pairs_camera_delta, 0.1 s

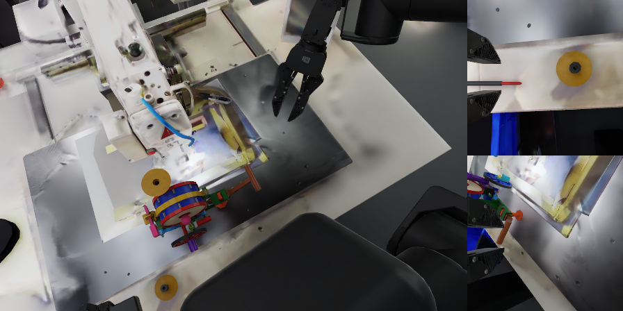R 128 -100 615, -23 76 60, 90 40 -15, 27. L -282 385 596, -1 38 92, 42 84 -34, 37. Camera 757, 0 -39 -92

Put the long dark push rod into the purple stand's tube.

R: position x=+0 y=+0 z=+0 rotation rx=+0.0 ry=+0.0 rz=+0.0 grip=+1 | L: position x=+8 y=+16 z=+15 rotation rx=-1.1 ry=+0.7 rz=-0.1 grip=-1
